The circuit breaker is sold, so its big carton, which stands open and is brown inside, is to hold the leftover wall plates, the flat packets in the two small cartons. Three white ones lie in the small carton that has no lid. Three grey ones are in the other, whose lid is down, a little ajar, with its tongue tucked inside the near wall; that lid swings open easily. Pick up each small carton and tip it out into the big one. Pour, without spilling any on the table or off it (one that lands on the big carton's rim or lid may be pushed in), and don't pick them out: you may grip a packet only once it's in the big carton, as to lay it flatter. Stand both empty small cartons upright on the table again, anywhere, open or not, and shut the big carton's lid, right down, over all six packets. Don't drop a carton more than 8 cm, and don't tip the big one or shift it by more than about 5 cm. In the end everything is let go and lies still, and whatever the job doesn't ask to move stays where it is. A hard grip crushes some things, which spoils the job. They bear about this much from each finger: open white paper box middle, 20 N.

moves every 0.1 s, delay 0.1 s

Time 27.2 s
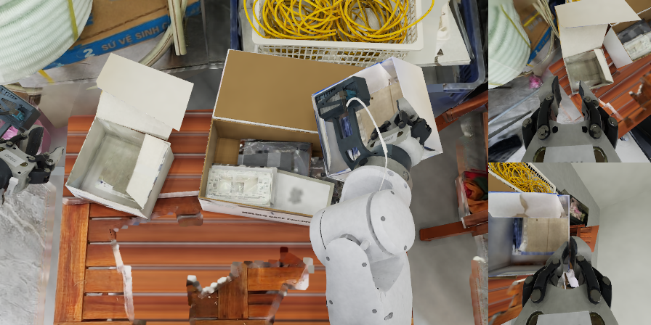C571 R560701337537546581568428510002e548719222 L425732337544564563583499444034e408702221

R491529471505497524500
R489539461507496528500
R488543456506496526500
R487544453504495524500
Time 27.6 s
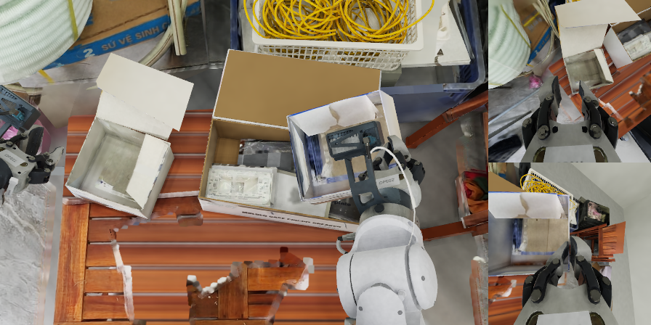C571 R554713325515545588590456507002e550717200 L425732337544564563583499444034e408702221

R486545450500495522500
R489545448497496519500
R497539445496500516500
R506535441495503512500
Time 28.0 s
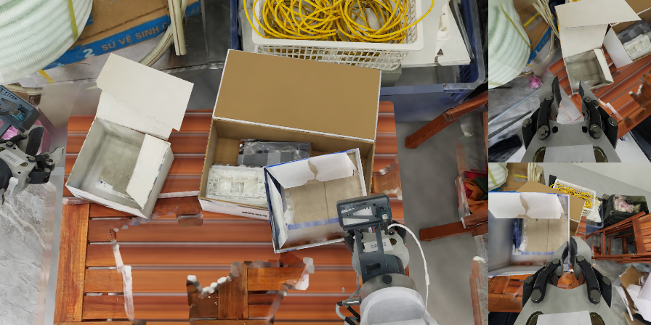C571 R548727309497544590597481512002e554708175 L425732337544564563583499444034e408702221

R520527442497508506500
R531523444498512502500
R525533448494510501500
R515545452489507502500
